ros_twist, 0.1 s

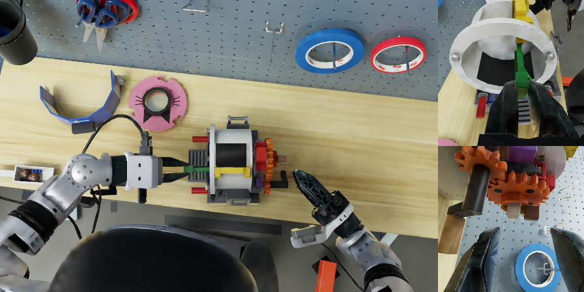R 233 -145 121, 64 77 2, -12 7 99, 44. L 214 57 135, 22 -88 -41, -97 -13 -22, 10. Camera 105 -19 811, 23 3 -97, 14 -99 0

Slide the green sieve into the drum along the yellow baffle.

right_twist: {linear: {x: 0.000, y: 0.000, z: 0.000}, angular: {x: 0.00, y: 0.00, z: 0.00}}
right_gripper: {position: 0.046}
left_twist: {linear: {x: 0.001, y: -0.016, z: 0.001}, angular: {x: 0.00, y: 0.00, z: 0.00}}
left_gripper: {position: 0.000}
